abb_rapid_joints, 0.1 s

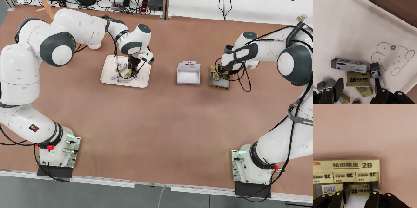R joints 16 23 -4 -132 6 154 16, 510 -409 18, -1 -2 -100, -10 -99 2, 38. L joints -26 37 -13 -104 20 123 14, 470 196 29, -13 27 -95, -90 -43 0, 58. Camera -210 -8 1085, 41 2 -91, 9 -100 2
T_ROB_R: MoveAbsJ [16.4,22.6,-3.9,-131.8,5.7,154.2,15.5], vmax, fine, tool0;
T_ROB_R: g_MoveTo 38.0;
T_ROB_L: MoveAbsJ [-26.4,37.0,-13.4,-104.2,19.8,123.0,14.0], vmax, fine, tool0;
T_ROB_L: g_MoveTo 58.0;

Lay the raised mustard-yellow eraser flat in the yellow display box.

T_ROB_R: MoveAbsJ [16.4,22.6,-3.9,-131.8,5.8,154.2,15.3], vmax, fine, tool0;
T_ROB_R: g_MoveTo 0.0;
T_ROB_L: MoveAbsJ [-26.4,36.7,-13.4,-104.1,19.8,122.7,14.1], vmax, fine, tool0;
T_ROB_L: g_MoveTo 58.3;
